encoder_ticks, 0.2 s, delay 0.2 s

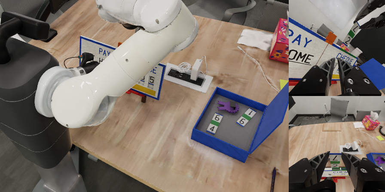R joints -136 59 144 -112 162 5 -56, 506 -79 336, 68 2 -73, -1 -100 -3, 33. L joints 28 -50 22 -125 -75 -49 59, 402 -32 197, 90 -42 -15, -25 -75 61, 7. Camera -346 -552 1009, 59 31 -74, 47 -88 0
503,2720,3684,773,3891,2101,1408,33,2363,1484,2300,625,1192,1490,2722,7

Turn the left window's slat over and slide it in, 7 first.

466,2564,3720,705,3924,1928,1513,0,2495,1653,2112,524,811,1422,2351,15
